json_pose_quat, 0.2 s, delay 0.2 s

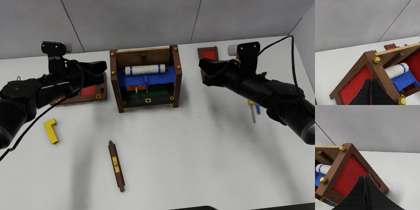R 472 -149 230, 72 56 -41, 39 -82 -43, 0. L 489 119 228, 61 -61 -50, -45 -79 42, 0. Camera 156 6 760, 37 -4 -93, -9 -100 1
{"right": {"position": [0.472, -0.149, 0.230], "rotation": [0.294, -0.836, -0.071, -0.459], "gripper": 0.000}, "left": {"position": [0.489, 0.119, 0.228], "rotation": [0.302, 0.857, -0.122, 0.400], "gripper": 0.000}}

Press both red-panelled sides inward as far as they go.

{"right": {"position": [0.481, -0.123, 0.226], "rotation": [0.310, -0.834, -0.089, -0.448]}, "left": {"position": [0.490, 0.120, 0.228], "rotation": [0.301, 0.857, -0.122, 0.400]}}
